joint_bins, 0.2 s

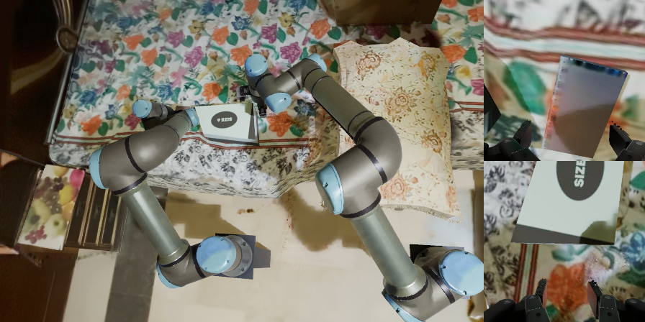R joints 125 -38 53 -109 -84 118, 584 255 175, -2 12 -99, 99 14 0, 49. L joints 112 -44 96 -159 -99 17, 630 697 45, 31 -4 -95, -6 100 -6, 88. Camera -6 -6 1372, 28 26 -92, 7 -97 -25

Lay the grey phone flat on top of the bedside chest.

128 128 128 128 128 128 141 129 130 128 123 128 144 255
